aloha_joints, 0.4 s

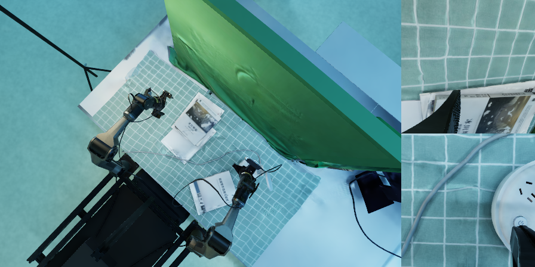R joints 10 118 -91 1 48 1, 476 -234 76, 30 4 -95, 9 -100 -1, 0. L joints 8 106 -87 -11 54 -85, 444 333 124, 32 -11 -94, 94 16 31, 100. Camera 385 22 1096, 7 6 -100, 67 -74 0
[0.134, 1.853, -1.523, -0.196, 0.950, -1.479, 1.00, 0.171, 2.057, -1.589, 0.013, 0.840, 0.024, 0.00]

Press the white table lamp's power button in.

[0.134, 1.853, -1.523, -0.196, 0.950, -1.479, 1.00, 0.143, 2.045, -1.558, 0.006, 0.827, -0.011, 0.00]
